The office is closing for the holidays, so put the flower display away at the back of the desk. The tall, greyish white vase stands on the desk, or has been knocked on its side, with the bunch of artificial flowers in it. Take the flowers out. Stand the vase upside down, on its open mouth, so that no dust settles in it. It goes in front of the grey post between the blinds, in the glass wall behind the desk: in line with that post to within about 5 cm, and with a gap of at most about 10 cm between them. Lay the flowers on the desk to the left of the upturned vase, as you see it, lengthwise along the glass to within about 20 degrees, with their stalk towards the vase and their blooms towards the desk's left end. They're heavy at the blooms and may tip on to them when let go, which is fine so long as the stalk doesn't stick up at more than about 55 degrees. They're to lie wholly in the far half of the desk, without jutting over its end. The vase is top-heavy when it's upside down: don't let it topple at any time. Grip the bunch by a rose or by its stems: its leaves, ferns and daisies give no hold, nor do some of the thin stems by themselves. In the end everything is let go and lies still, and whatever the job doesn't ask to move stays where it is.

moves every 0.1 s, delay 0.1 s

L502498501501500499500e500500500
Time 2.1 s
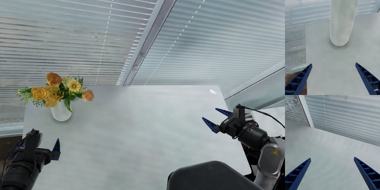C558 R641663329457560568584498555101e668658229 L463698293506560580600498494101e475675179

L508493503503502496500e499499499
L516487505505504493500e498498498
L521480505507504490500e498497497
L526473506509505487500e498496495
L528466506510505485500e496495495
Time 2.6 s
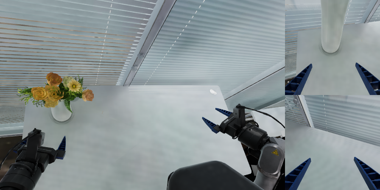C558 R641663329457560568584498555101e668658229 L471691295518550584598485487101e474674178

L527460505511505483500e496494495
L525455503512505481500e496494494
L521453501511504480500e497494494
L516454499510503480500e497494494
L510454498510502481500e497494494
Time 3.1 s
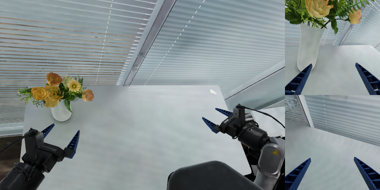C558 R641663329457560568584498555101e668658229 L485668297539521590586457473101e473672176

L506458498509501482500e497494495
L502463498507500484500e497495496
L500470497505500487500e498496497
L499477497504500490500e498497497
L498487498502500494500e498497498
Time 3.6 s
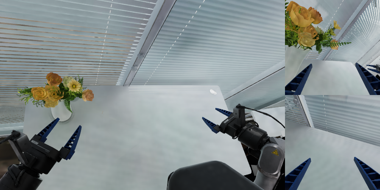C558 R641663329457560568584498555101e668658229 L487648296543496590570438464101e472669174

L499496500e499499500
hold
hold
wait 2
L503500501501501504500e497500502
L512500503502504512500e491500508
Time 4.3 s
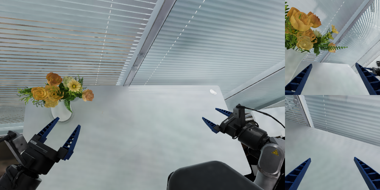C558 R641663329457560568584498555101e668658229 L487646296543493590568437463101e470669174

L523501505504508523500e483500517
L529502507507510533500e476499524
L527503509510510540500e472497530
L521502511512510544500e471494534
L512499514513507545500e470490536
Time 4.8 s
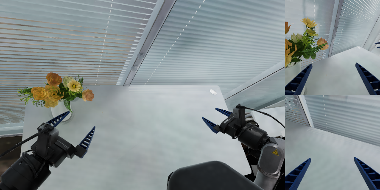C558 R641663329457560568584498555101e668658229 L497648300553512584584485448101e460668184

L503494516514504544500e472487535
L497488516514503541500e476486533
L492484515513501535500e481486528
L492484512511499526500e487488520
L495489506507498515500e493493510
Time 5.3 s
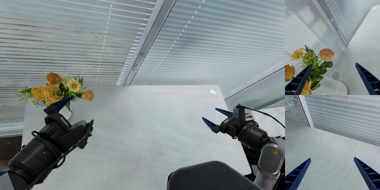C558 R641663329457560568584498555101e668658229 L496644308542529586567554449101e448662200

L500496501503498507500e498498503
L501499499502498503500
L502500499501498502500
L502500499501498502500
L502500499501498502500
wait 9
L502502505501500500487
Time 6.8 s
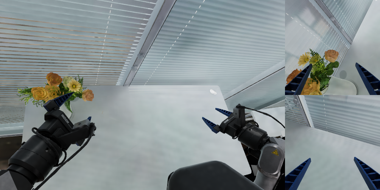C558 R641663329457560568584498555101e668658229 L495642310540529587562561450101e446660203

L504503509501499500487
L507504511501500499481
L507504511501500499487
L506505512501499499483
L506504512501500499489
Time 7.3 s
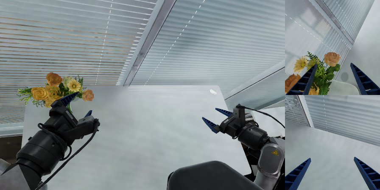C558 R641663329457560568584498555101e668658229 L497644314539528588561563453075e447661207

L507504511500500499489
L506504512500500499494
L506504511
L504504509
L504503507
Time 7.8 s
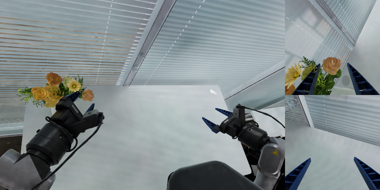C558 R641663329457560568584498555101e668658229 L499646320539527588561564453062e447663212

L503502504
L502501504
L502502505
L502502505
L502502505
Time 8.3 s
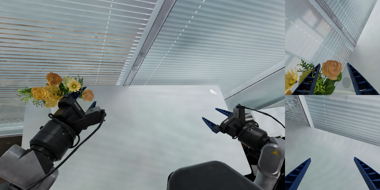C558 R641663329457560568584498555101e668658229 L500646322539527588561564453062e448664215

L502503505
L502503503
L501502501500500500460
L500501501500500500460
L501501500499500499460
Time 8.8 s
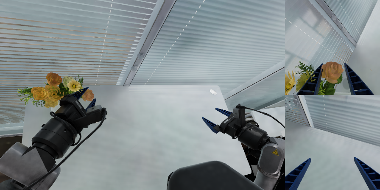C558 R641663329457560568584498555101e668658229 L501647324539527588561564454041e448664216

L501501500499500499467
L501501500500500499469
L501502500500500500469
L500502500499500500469
hold
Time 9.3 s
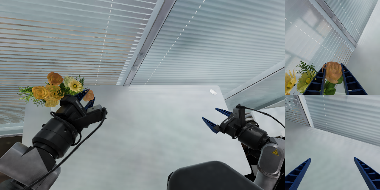C558 R641663329457560568584498555101e668658229 L501647324539526588562564454032e448664217

hold
hold
hold
L500495499
L500489497
L501485497
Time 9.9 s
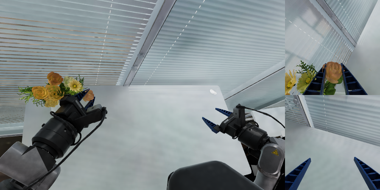C558 R641663329457560568584498555101e668658229 L501646323539528588562562453032e448663217

L501483497
L501482497
L501482497
L501482497
L501482496
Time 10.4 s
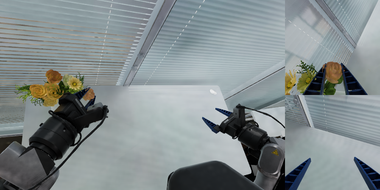C558 R641663329457560568584498555101e668658229 L501640322539528588562562452032e445659220

L501482496
L501482497
L501483497
L501482497
L501482497
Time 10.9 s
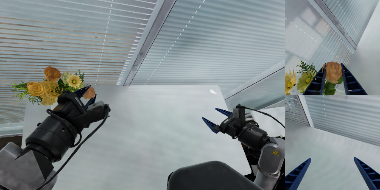C558 R641663329457560568584498555101e668658229 L501633320539528588562562452032e443654223

L501482497
L501483497
L500483497
L500483497
L500482497
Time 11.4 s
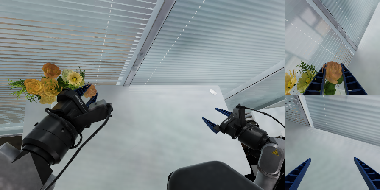C558 R641663329457560568584498555101e668658229 L502626318539528588562562452032e441649226

L500482497
L500482498
L500483498e493482498
L500483498e493481496
L500483499
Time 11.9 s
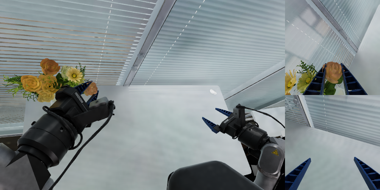C558 R641663329457560568584498555101e668658229 L502619317539528588562562452032e438642227

L500482500
L500482500
L500482500
L500482500
L501483500e496482497
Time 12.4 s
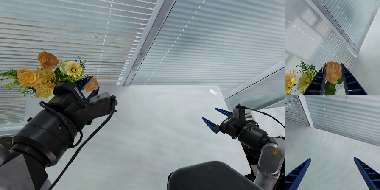C558 R641663329457560568584498555101e668658229 L502612316539528588562563452032e437634228

L501484500e496481496
L500484500
L501483500
L501483500
L501483500
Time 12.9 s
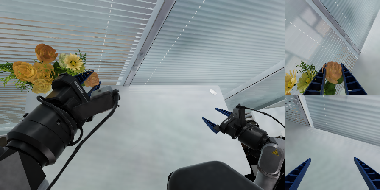C558 R641663329457560568584498555101e668658229 L502605316539528588562563453032e436626228

L500483500
L500483500
L501484500
L501484500
L501484500
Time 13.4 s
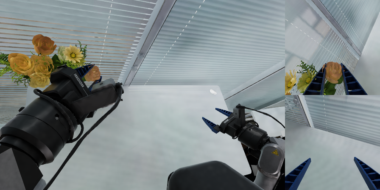C558 R641663329457560568584498555101e668658229 L502598316539528588562562453032e436620228

L500483500
L501483500e500485496
L501489500e500490495
L501495500
L501498500
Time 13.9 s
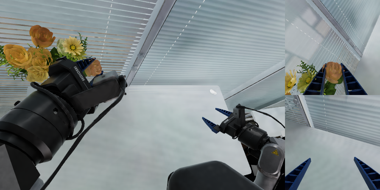C558 R641663329457560568584498555101e668658229 L502592316539528588562563453032e436614228

L501497500
L501498500
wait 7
L500488496506498501490e500501499
L499462486517495503490e499500498
L500443475525493503490e499500497
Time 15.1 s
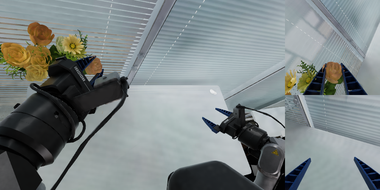C558 R641663329457560568584498555101e668658229 L502587315536521591562567459032e436614227

L500451476522495502490e499500497
L501478487510498501490e500501499
L500497498
hold
hold
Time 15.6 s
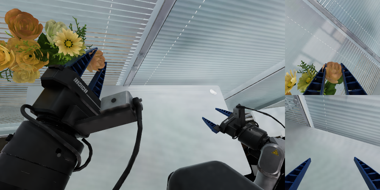C558 R641663329457560568584498555101e668658229 L502573308530501595562576480032e436614227

hold
R499500501e500500501
R497501504501498500500e499501502
R493501508503497500500e498503504
R488501512505495499500e497505506
R484503516507493499500e497506509
R480504520508492499500e496508511
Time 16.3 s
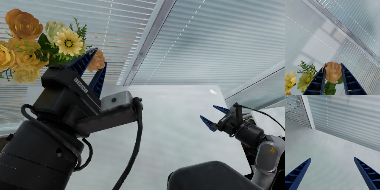C558 R637664333454557568580494559101e668659231 L502573308530501595562576480032e436614227

R477504522508492499500e495508514
R472503524510491498500e494509516
R468504526512490497500e492510518
R463505527513489497500e491510520
R459504528514488497500e491509522
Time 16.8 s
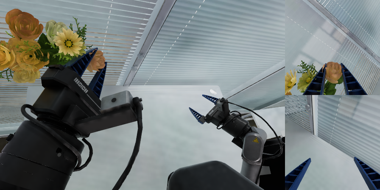C558 R624666345445545570569478569101e664663238 L502573308530501595562576480032e436614227

R455504528515488495500e490509524
R451504528516488494500e488509525
R446503526517488494500e487508526
R443503524518488493500e486507526
R439503520520488491500e484506527
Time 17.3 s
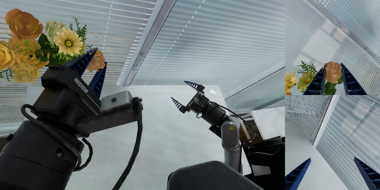C558 R600667359434531568549449571101e659667250 L502573308530501595562576480032e436614227

R436503517521488490500e483505527
R433503513521488490500e482504528
R431502509522488489500e482502528
R430501504524489488500e481500527
R430501499525489487500e481499527
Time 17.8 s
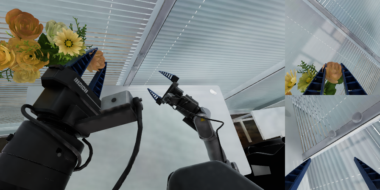C558 R567669366425517564523416549101e650669263 L502573308530501595562576480032e436614227

R431502494526489486500e480498526
R433502489527489486500e480496525
R435503484528490486500e480495524
R438503481528490486500e480494523
R442504477529490486500e480492522
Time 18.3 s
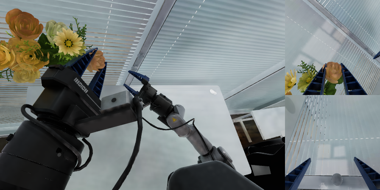C558 R534670361417506555494400501101e640668276 L502573308530501595562576480032e436614227

R447504474530491487500e481491521
R452506472530491487500e482490519
R456506470530491487500e482491517
R461506469530492488500e483491516
R467507469529492490500e484489515
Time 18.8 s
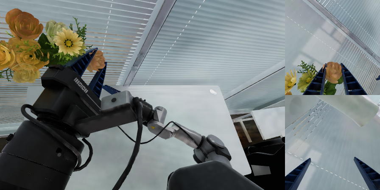C558 R510672347410498543476420445101e631663285 L502573308530501595562576480032e436614227

R472508470528492490500e485489514
R477509472527493490500e486489513
R481508473525493492500e487489511
R485508475524493493500e488489510
R488508478523494494500e489490509
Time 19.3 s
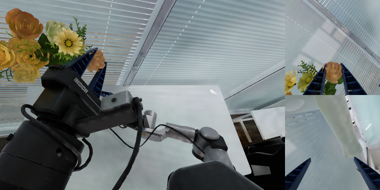C558 R498676333405494529475461411101e624658291 L502573308530501595562576480032e436614227

R491508481520495495500e490491508
R493507483517495496500e492492506
R495506486514496497500e493493505
R497504489512497498500e495494504
R498503492508497498500e496496503
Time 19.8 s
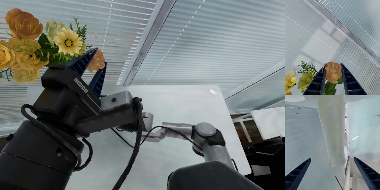C558 R495679324402493519481493402101e620654295 L502573308530501595562576480032e436614227

R499502495505498499500e498497502
Re499499501
hold
hold
hold
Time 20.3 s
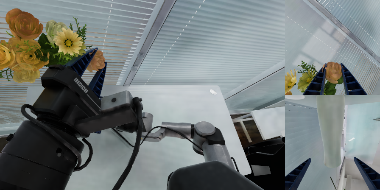C558 R494679323402492517483500401101e618653295 L502573308530501595562576480032e436614227

hold
R494499501
R488499502
R486498503
R487498503
R487498503
R486497503
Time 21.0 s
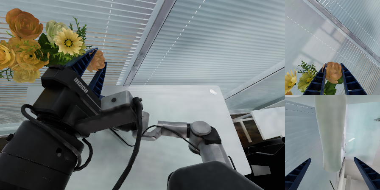C558 R489679323402493516484500401101e613654295 L502573308530501595562576480032e436614227

R486497504
R486497504
R487498503
R487498503
R486498503
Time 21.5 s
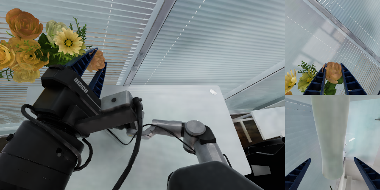C558 R482678325402492517483500401101e607654295 L502573308530501595562576480032e436614227

R486499502
R486499502
R487499502
R487498502
R487499502
